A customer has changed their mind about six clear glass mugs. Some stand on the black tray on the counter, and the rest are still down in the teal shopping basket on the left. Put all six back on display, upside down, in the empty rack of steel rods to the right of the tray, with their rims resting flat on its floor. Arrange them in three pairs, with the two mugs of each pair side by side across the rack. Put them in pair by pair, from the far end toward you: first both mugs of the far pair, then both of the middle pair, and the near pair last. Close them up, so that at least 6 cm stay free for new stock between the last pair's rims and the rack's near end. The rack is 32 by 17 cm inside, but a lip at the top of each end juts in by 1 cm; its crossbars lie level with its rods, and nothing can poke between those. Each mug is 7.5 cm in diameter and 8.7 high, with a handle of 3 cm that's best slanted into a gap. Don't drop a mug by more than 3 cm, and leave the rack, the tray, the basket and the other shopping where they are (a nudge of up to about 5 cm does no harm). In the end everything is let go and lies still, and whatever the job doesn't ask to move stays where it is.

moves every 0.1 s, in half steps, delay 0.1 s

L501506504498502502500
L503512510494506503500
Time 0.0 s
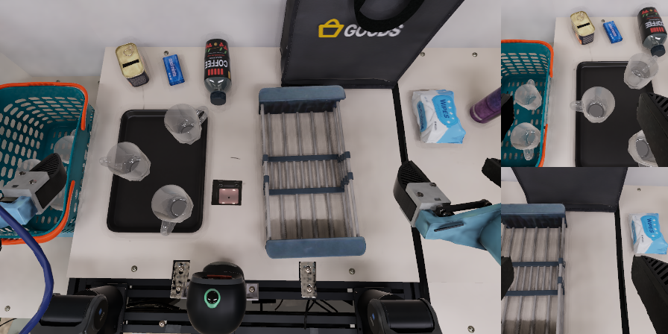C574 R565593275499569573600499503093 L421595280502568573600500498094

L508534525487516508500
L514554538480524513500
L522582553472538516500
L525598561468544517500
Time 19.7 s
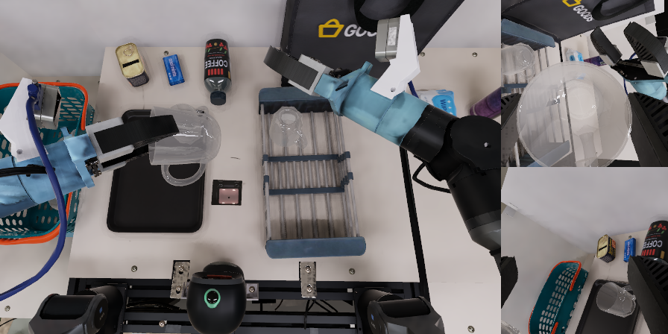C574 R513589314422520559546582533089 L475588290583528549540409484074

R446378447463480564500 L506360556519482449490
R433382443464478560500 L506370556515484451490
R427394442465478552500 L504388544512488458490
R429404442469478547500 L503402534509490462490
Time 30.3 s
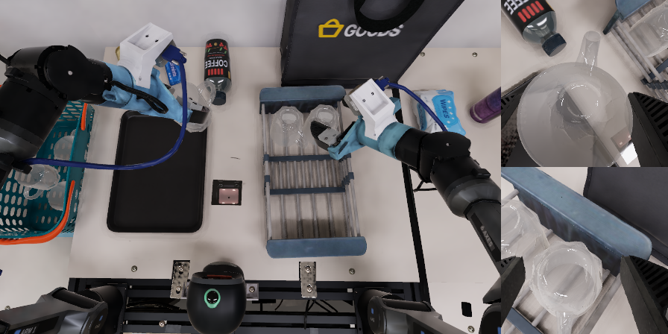C574 R544644320458568560578493562075 L471628318542586530580480443074

R495396481520508515500 L564404468491478439490
R483396480511514533500 L557402473491478441490
R471396482501516550500 L551400476491478441490
R465398483493516562500 L545394477489478441490
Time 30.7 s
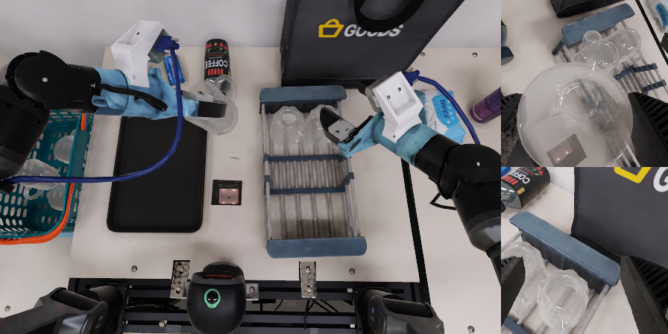C574 R545625318457554572584495554075 L483616312565570529574450455074

R461396485490514568500 L541388476489478439490
R461390482488510572506 L537382476487480437490
R458386478487508575506 L533378475487480437490
R459384472485504575508 L527378478487482439490
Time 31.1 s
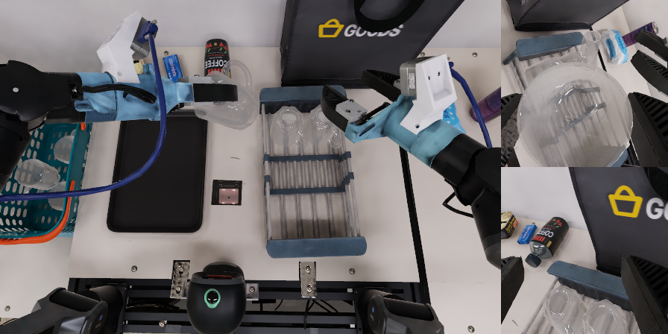C574 R541610317449542575586525545078 L489604308578554531562429468074

R459384468484502573505 L521380479487484441490
R457382458483496573506 L517378477485484440490
R454378450481494574500 L515374476483486438490
R447380443480488572506 L513372476481486438490
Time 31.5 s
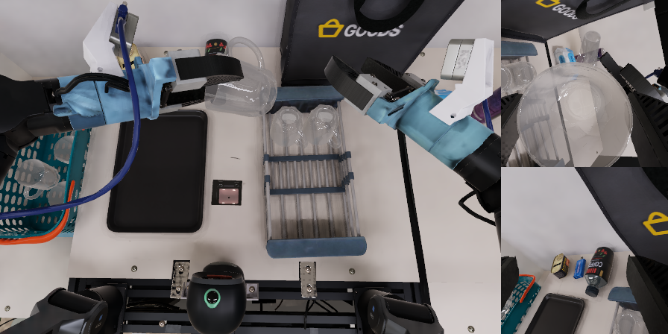C574 R536592313439525575570561537086 L494590306588533535541411481074

R443384440480486570505 L513372476481488438490
R432388433478480568505 L510380474479490440490
R423390429476478568500 L508386471479492442490
R423404429478476560500 L504404473483496452490
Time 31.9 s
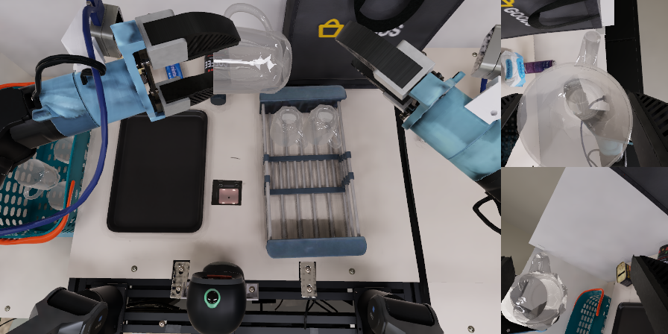C574 R529573305430507571540586531092 L497574304591511540514401495074

R432416433479476552500 L500418476486498460490
R455442452485484537500 L497436478492500471490
R469460466488488526500 L495448481497500478490
R481480481494492513500 L495458481500500486490
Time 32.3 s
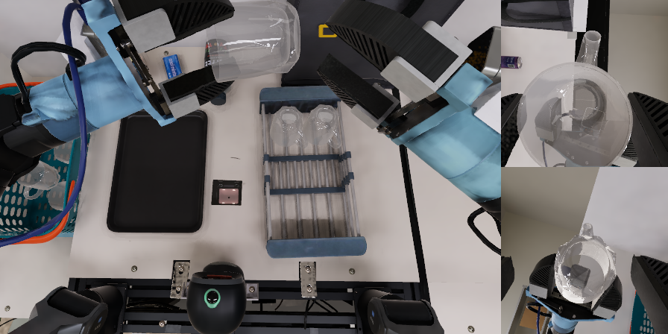C574 R519560295423493564511596524093 L498566303590498543496400505074

R486488488497494507500 L497464480502502490490
R488494490 L497466480503502492490
R491494491 L497468480505502491490
R491494491 L497468480505502491490
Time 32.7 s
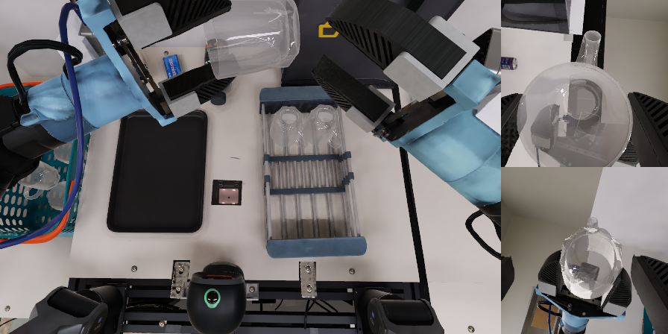C574 R518559295423492563508597523093 L498565303590497544494400506074

R491496491 L498472484505502493490
R491496491 L499482490
R493498493 L499492494
R495498497 L501494496
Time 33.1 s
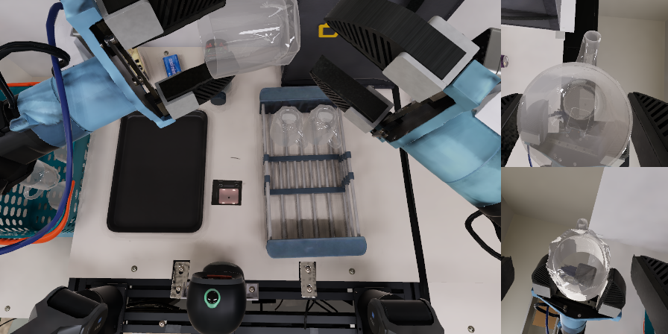C574 R518559295423491563508597523093 L497562301590494544491401505074

R498500498 L501496496
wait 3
R495500507
R490500514498500498500
R474500528495498497500
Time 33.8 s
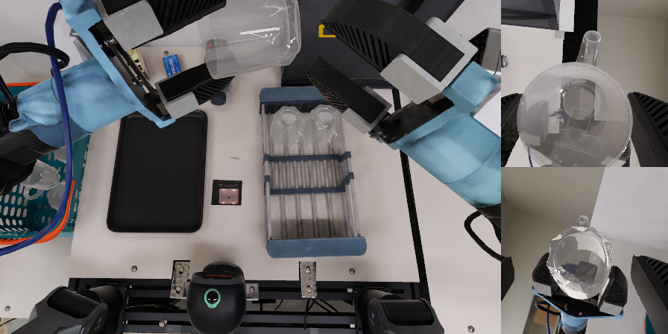C574 R516558294422491561507597523093 L497562301590494543491400504074

R464504546493500495500
R458512547493500493500
R457514539493502495500
R467514525495502497500
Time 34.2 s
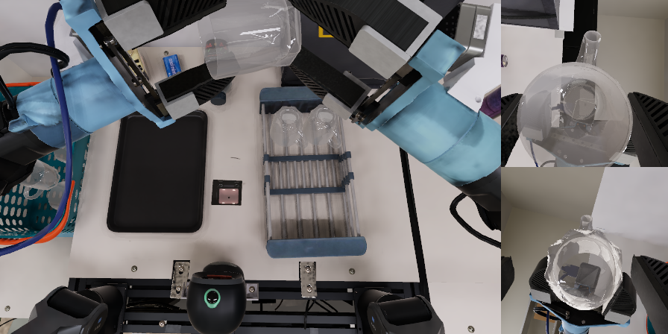C574 R509557298420494559508597521093 L497562301590494543491400504074

R478512517
R492510513497504496460
R498510512497504496460
R500510512499504496460
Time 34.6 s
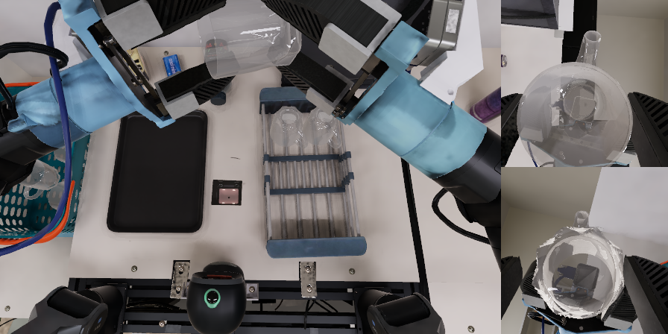C574 R506558299420495560509597521074 L497561301590493543491401503074

R499506510500502498460 L500508502
R501506510500502498460 L500508502
R501506510500502498460 L500508502
R501506508 L500508502498500502520
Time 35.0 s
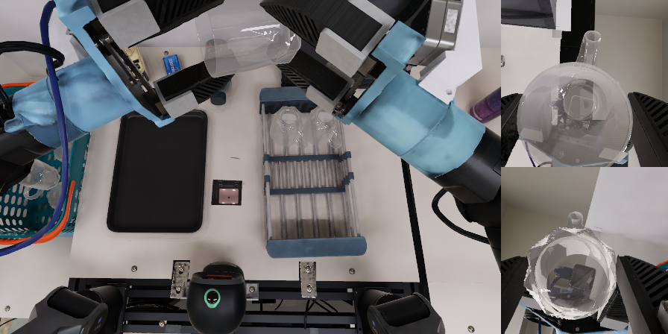C574 R506558299420495560509597520068 L497560301590492543490401503074

R501506508 L500506502498500502520
R501506508 L502506502498502502517
L501508504
R501492496 L501508504
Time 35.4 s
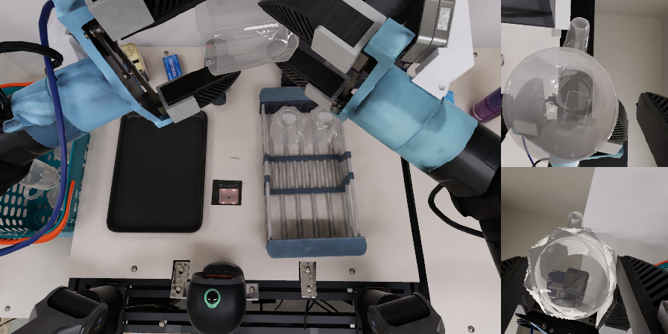C574 R506560301421497561511597519068 L497560300590492543490401503093

R501494494 L499508506
R501494494 L499506508
R503494495 L493508507
R503494495 L487508506
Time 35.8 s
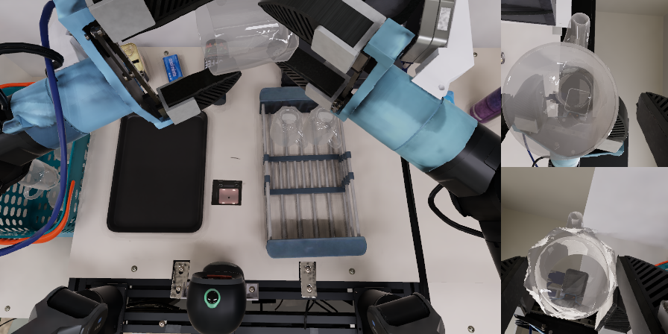C574 R506560301421497561511597520068 L498560300591493542491400503093

R505494495 L465516509501496504500
R507494495 L447524512501496506500
R514498498500498498490 L433546524505490518500
R518504499 L426562535508488527500
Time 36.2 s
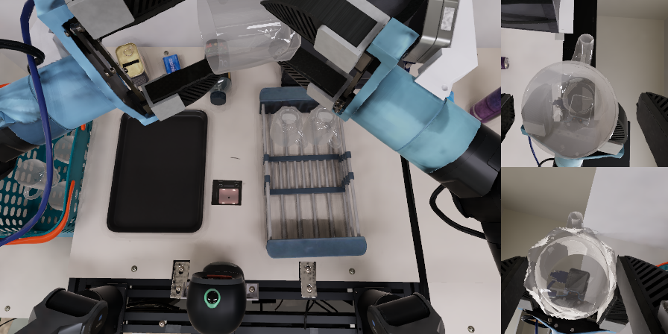C574 R507559301421496561511597520068 L491562302590494544492400503093

R516516500501498490490 L417590555510482543500
R514526500504500483490 L409610570512478553500
R508544501504500475490 L398628578509476559500
R504558501506500469490 L389636581507476562500
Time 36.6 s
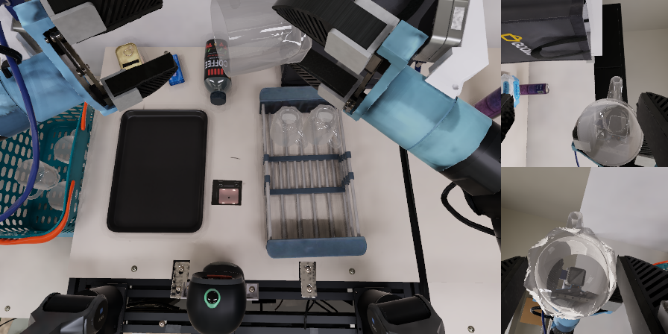C574 R509562301421500561516597520068 L477574311584511554515401496093

R502576502508498460490 L377636571503480562492
R503588504509498454490 L369634560499482563492
R504594501511496450490 L367628544495486561486
R504598499511496448490 L367618534494488557490
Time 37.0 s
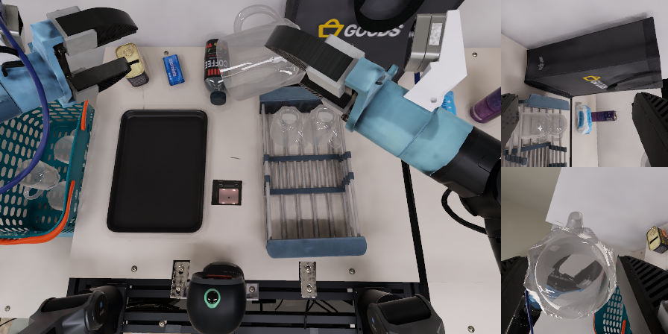C574 R510573302422514561536590525068 L455594322568536563548412499084

R506598499510494446490 L361612520492492556486
R508596497512492446490 L356608511490494556491
R512588500513492450490 L350606496486496555486
R514582500513492452490 L346606486484496553490
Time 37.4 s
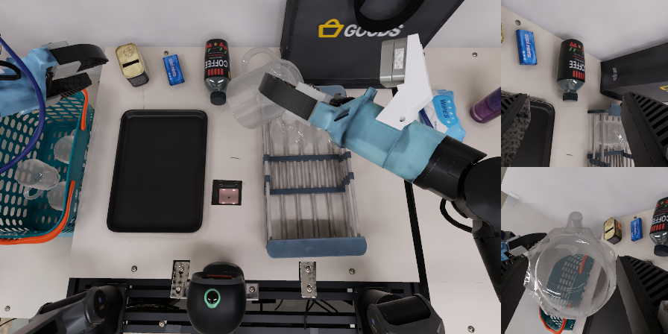C574 R511589301426533558559574532068 L432612325551558564572431506066

R518580501513492452490 L344602472481498551485
R520582501513492452490 L347600462477500550490
R524582500515490449490 L353592449474502546486
R526580500515488449490 L360584442474502542490
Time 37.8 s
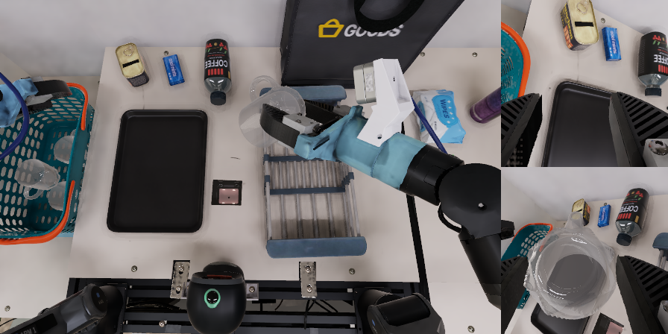C574 R513602299433548556573554541068 L406628320530576557588455514048

R526574500515486451490 L362580427471504539486
R526568500513486454490 L360578417469506537491
R528566500514486456490 L367580408466508533495
R531564502513484454490 L375580403466508529500
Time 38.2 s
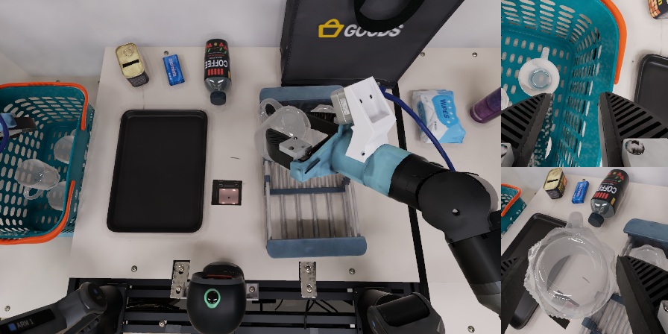C574 R517613297442561554580531552068 L383641307513589543596477518033

R531560502514484456490 L406594413473508522500
R529554502514484458490 L432608425480508515500
R523542505511488468490 L469624442487506508500
R519532507508490475490 L493632453493504505500
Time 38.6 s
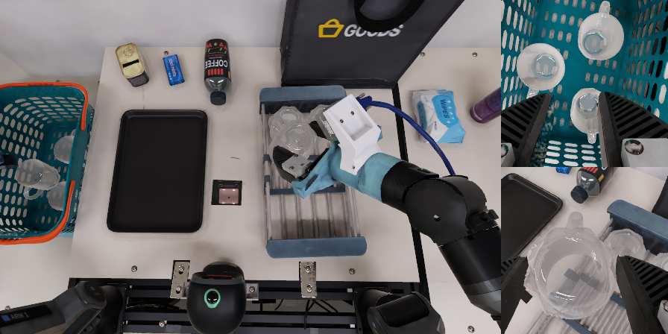C574 R521622295451570552578510561068 L367655293504595530598491517032

R513520508508494483490 L508624456
R511514508506498489490 L514614459498500502500
R507510509505500493490 L514582470
R506506511 L509554478498496502500
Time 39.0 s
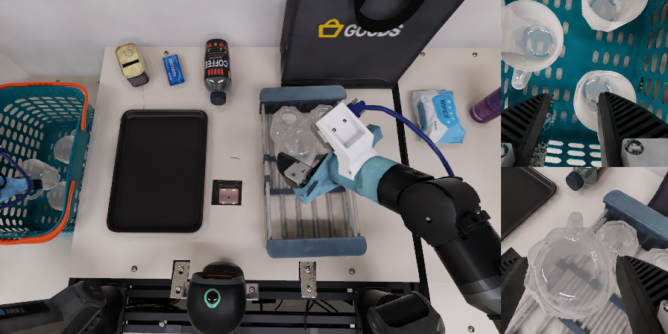C574 R523626295455573552576501565068 L369675285504596526599492515032

R504500512 L504528489
R504500512 L501516494
R504500512 L503512495
R504500512 L505512495
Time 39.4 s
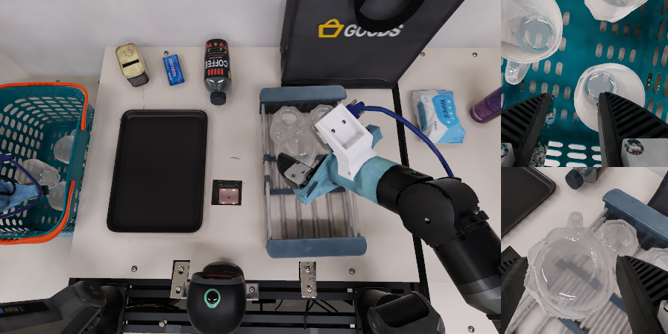C574 R523626295455573552576501565068 L369677284502596526599494515032

R503502510 L505512495
R503502506 L505512495
L503510495
L502506498
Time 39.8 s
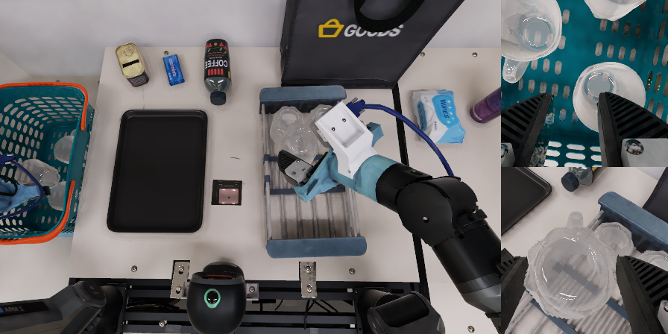C574 R524626296456572553576499565068 L370678284502597526598494516032

hold
hold
hold
R502506498 L500506500
R504512497 L500512500
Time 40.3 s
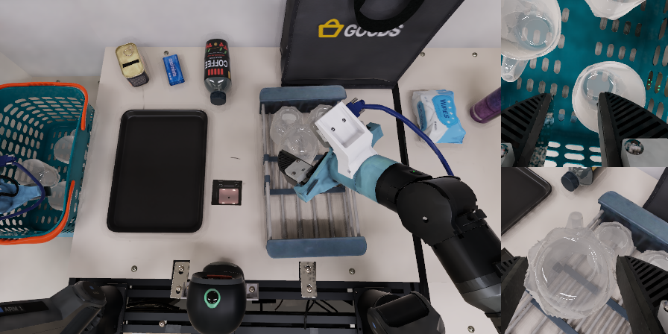C574 R524626296456572553576499564068 L370679284502597526598493517032

R507530493498500500490 L500526500
R507544491496498503490 L500538502
R505560491 L500548502
R504566497 L500552502
